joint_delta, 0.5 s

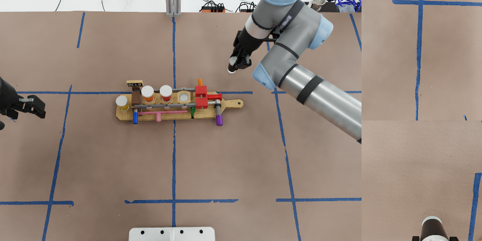R joints 53 -44 62 -66 130 142, 672 -228 86, 0 18 -98, -100 -2 0, 41. L joints -51 -97 -116 -92 -123 128, 437 417 170, 0 -1 -100, -2 100 -1, 72. Camera 173 -11 813, 35 -2 -94, -2 -100 2

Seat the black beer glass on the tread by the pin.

R441488705369423561460 L500500500500500500499
